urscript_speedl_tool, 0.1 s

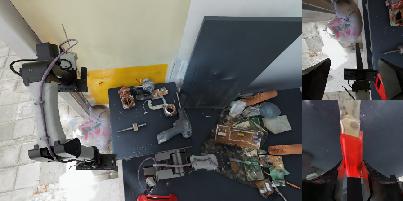R 97 1120 89, -1 100 3, -78 -3 63, 32. L -322 601 364, -2 89 46, 100 1 1, 87. Camera 1255, 2 89 46, 100 -2 0

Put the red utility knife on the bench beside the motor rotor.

speedl(in_tool([0.092, 0.001, -0.226, 0.07, -0.08, 0.57]), a=5) # right
rq_move(255) # right
speedl(in_tool([0.000, 0.000, 0.000, 0.00, 0.00, 0.00]), a=5) # left
rq_move(0) # left
